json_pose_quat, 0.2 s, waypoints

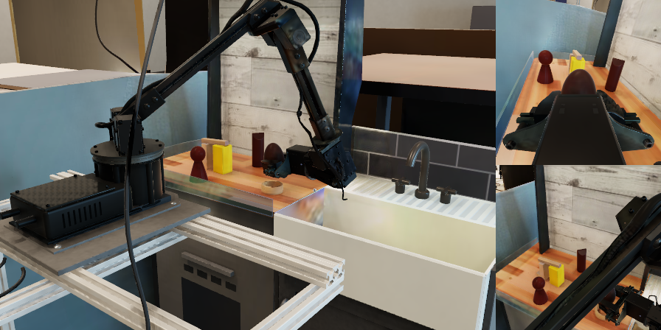R 317 -10 60, 17 98 -9, 98 -15 14, 39. Camera -396 -559 329, 72 63 -29, 65 -76 0
{"arm": {"position": [0.317, -0.010, 0.060], "rotation": [0.399, -0.529, -0.514, -0.545], "gripper": 0.039}}

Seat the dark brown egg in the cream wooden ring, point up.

{"arm": {"position": [0.316, -0.011, 0.053], "rotation": [0.413, -0.523, -0.509, -0.545], "gripper": 0.027}}
